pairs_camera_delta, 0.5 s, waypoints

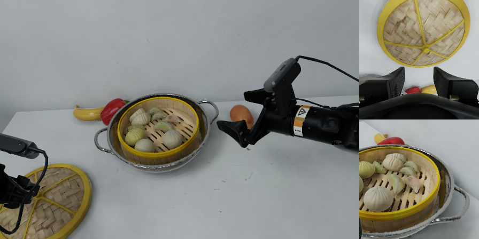R 123 -20 538, -67 -17 72, 64 -61 46, 98. L -313 133 499, 10 27 96, -96 -22 17, 45. Camera 551, -7 -72 -70

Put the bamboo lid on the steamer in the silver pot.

R: position x=-8 y=+66 z=-65 rotation rx=-2.4 ry=-14.6 rz=-4.5 grip=+1 | L: position x=-15 y=+12 z=+45 rotation rx=-4.7 ry=+6.9 rz=-0.2 grip=-1
